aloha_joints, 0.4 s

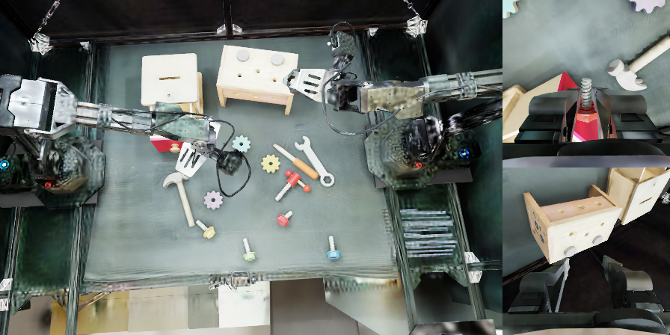R joints -2 -28 38 -45 54 119, 122 -152 237, 58 47 -67, -3 83 56, 43. L joints -2 16 9 6 77 25, 13 111 83, 11 21 -97, -87 49 1, 10. Camera -308 -23 995, 29 -2 -96, -6 -100 0
[-0.036, 0.277, 0.158, 0.097, 1.351, 0.436, 0.16, -0.027, -0.482, 0.660, -0.788, 0.935, 2.074, 0.68]

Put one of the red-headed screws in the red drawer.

[-0.018, -0.085, 0.400, 0.129, 1.287, 0.288, 0.00, -0.028, -0.450, 0.669, -0.784, 0.939, 2.076, 0.68]
